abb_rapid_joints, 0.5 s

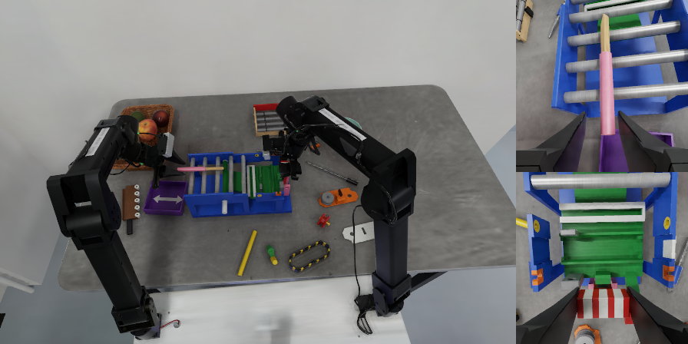R joints 26 115 108 -72 -14 -59, 368 -82 143, 2 24 -97, 100 -5 1, 48. L joints 4 113 93 -64 42 99, 405 222 131, 10 -64 -76, -98 6 -18, 30. Camera -134 23 865, 57 -4 -82, -8 -100 -1
T_ROB_R: MoveAbsJ [25.8,115.4,107.8,-72.4,-14.3,-59.3], vmax, fine, tool0;
T_ROB_R: g_MoveTo 47.7;
T_ROB_L: MoveAbsJ [4.1,112.8,93.4,-63.9,42.0,98.8], vmax, fine, tool0;
T_ROB_L: g_MoveTo 30.2;

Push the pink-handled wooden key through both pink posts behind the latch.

T_ROB_R: g_MoveTo 2.7;
T_ROB_L: MoveAbsJ [4.2,120.5,104.5,-78.2,43.5,99.1], vmax, fine, tool0;
T_ROB_L: g_MoveTo 30.1;
